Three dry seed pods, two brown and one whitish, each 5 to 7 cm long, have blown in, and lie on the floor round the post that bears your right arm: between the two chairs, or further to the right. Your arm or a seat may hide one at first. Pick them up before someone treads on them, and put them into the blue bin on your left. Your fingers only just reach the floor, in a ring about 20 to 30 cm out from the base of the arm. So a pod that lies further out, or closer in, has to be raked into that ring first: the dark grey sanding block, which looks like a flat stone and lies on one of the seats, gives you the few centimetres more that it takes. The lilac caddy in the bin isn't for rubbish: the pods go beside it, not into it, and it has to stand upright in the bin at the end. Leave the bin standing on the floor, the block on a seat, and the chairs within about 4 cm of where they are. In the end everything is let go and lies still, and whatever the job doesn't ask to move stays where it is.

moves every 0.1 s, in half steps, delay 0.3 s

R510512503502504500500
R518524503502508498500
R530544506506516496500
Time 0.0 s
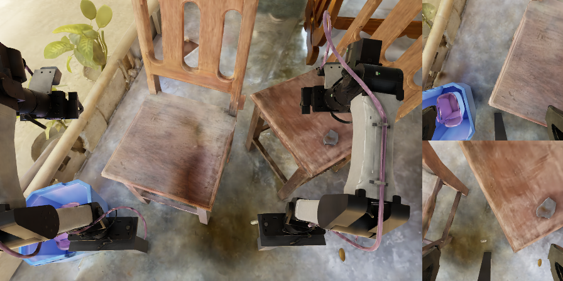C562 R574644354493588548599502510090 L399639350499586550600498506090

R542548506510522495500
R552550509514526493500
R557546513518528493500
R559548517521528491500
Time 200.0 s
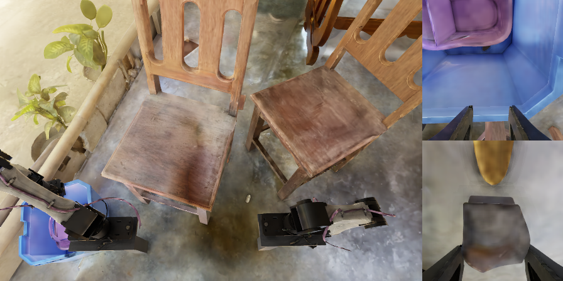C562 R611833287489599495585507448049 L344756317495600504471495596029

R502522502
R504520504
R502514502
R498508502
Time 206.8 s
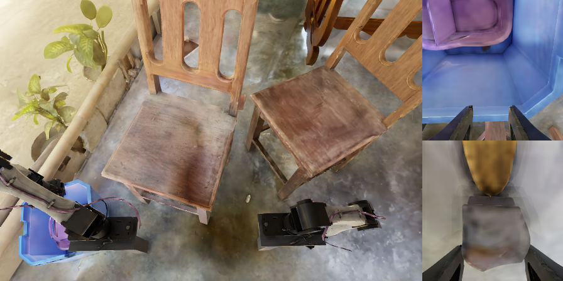C562 R610839286489599495585506448049 L344756317495600504471495596029

hold
R502500504
R502500504
hold
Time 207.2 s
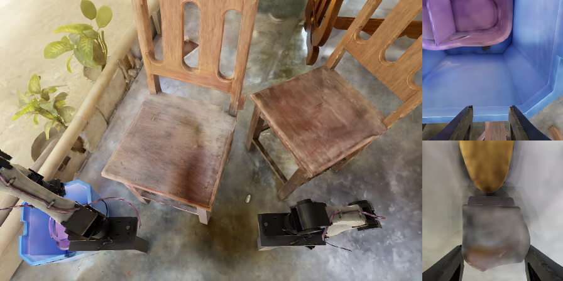C562 R610839286488599493585507448049 L344756317495600504471495596029

hold
hold
hold
hold
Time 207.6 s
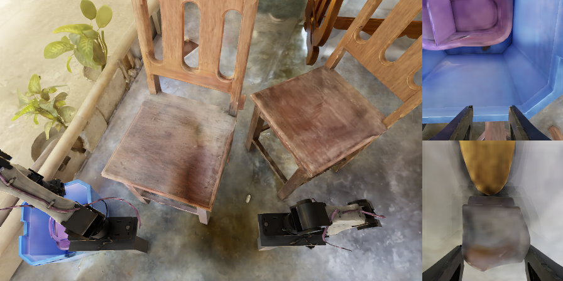C562 R610839286488599493585507448049 L344756317495600504471495596029

hold
R502494500
R502488502
R506488504
R514486509
R531488514
R535488518
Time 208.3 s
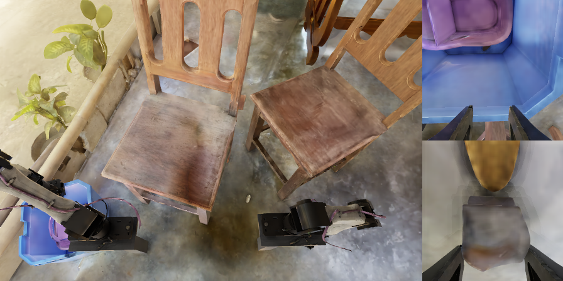C562 R609839286486599493585508447049 L344756317495600504471495596029

R537490516
R539492514
R537494510
R534494508
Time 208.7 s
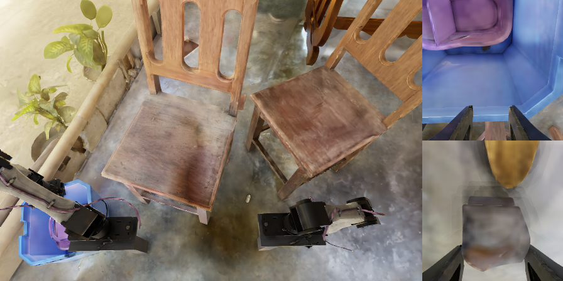C562 R607839287485599492585509448049 L344756317495600504471495596029

R528494506
R526494505
R526494505
R526492505
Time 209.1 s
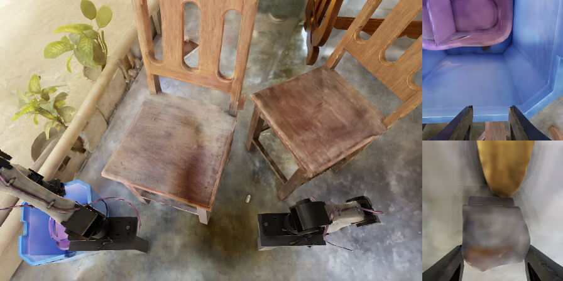C562 R609839288486599492585508448049 L344756317495600504471495596029

R524492505
R524494505
R522494505
R516496503
R508498502
hold
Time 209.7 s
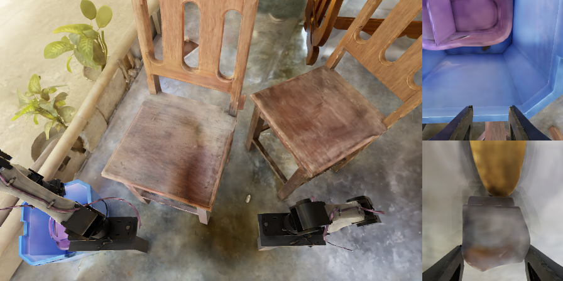C562 R611839288487599492585507448049 L344756317495600504471495596029

hold
hold
hold
hold
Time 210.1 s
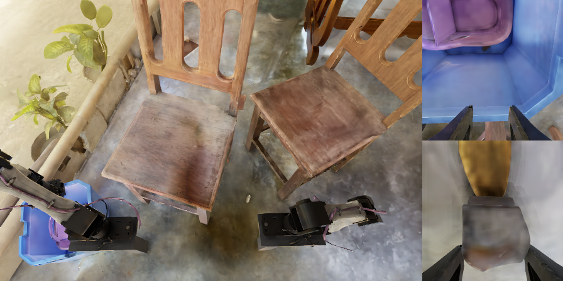C562 R612838289488599493585507448049 L344756317495600504471495596029

hold
R496502498
R496504498
R496504498
R496504500
R494504500
R492504498
R490502497
R488502497
R488502499
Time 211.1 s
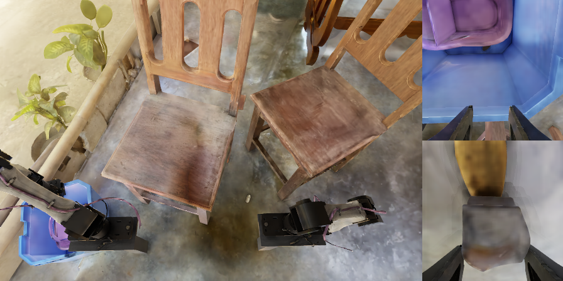C562 R613838289489599493585506448049 L344756317495600504471495596029

R488502497
R490502497
R490502497
R490502499
R490502499
R492502500
R496500498
hold
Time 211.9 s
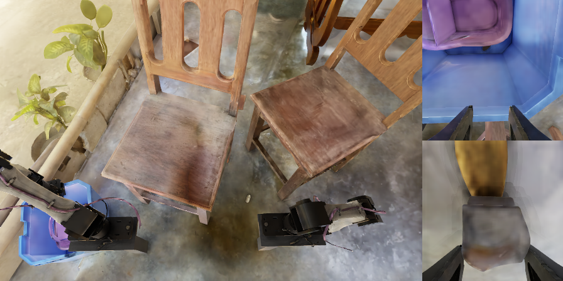C562 R613839289488599493585506448049 L344756317495600504471495596029

hold
hold
hold
hold
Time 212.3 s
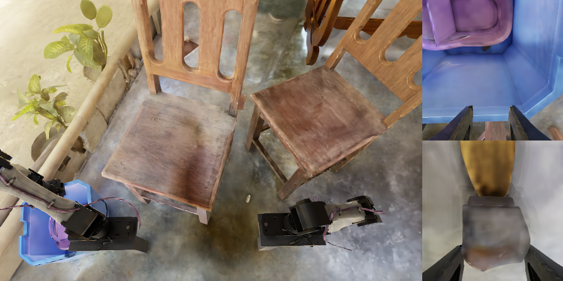C562 R612839289487599493585507448049 L344756317495600504471495596029

hold
hold
hold
hold
R502500500
R502502500
hold
R502504500
R502504500
R502504500
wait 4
R496502500
R494502498
R496502498
R498502498
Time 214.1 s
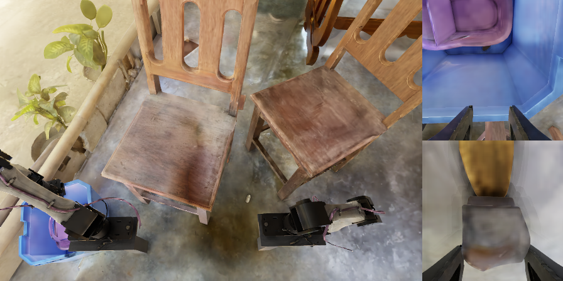C562 R612839289488599492585506448049 L344756317495600504471495596029

R498502498
hold
hold
hold
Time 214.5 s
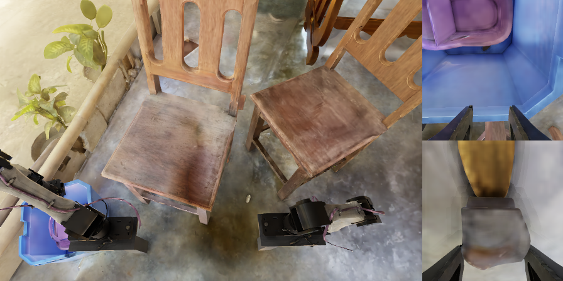C562 R612839288488599492585506448049 L344756317495600504471495596029

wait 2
R496500498
R496500496
R494500496
R494500498
R494498498
R494498498
R494498498
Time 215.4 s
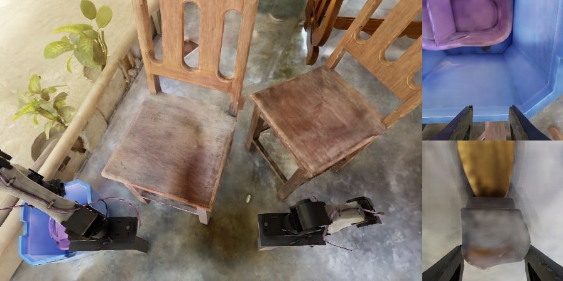C562 R612839288488599493585507448049 L344756317495600504471495596029

R496498498
hold
R508498500
R510498501
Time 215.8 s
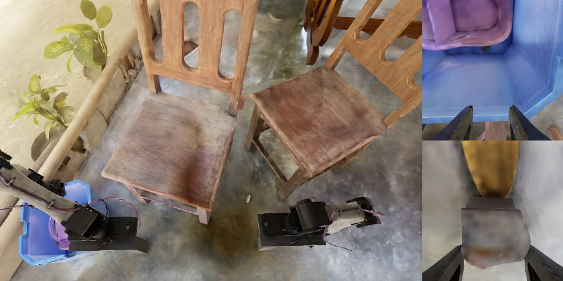C562 R611839288487599493585507448049 L344756317495600504471495596029

R510498501
R510498501
R510498501
R510498501
R508498500
R508498502
R508498502
R508498502
R508498502
R508498502
R508498502
R508498502
R508498502
R508498500
R506500500
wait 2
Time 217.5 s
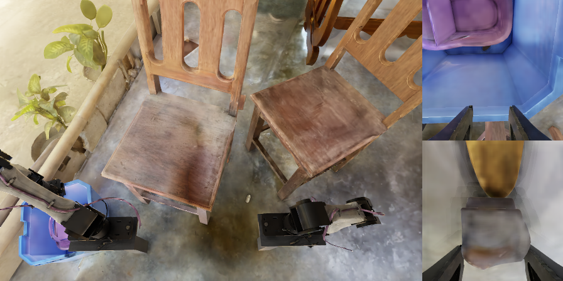C562 R611839288487599493585507448049 L344756317495600504471495596029

hold
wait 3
R496500500
R496500500
R496498500
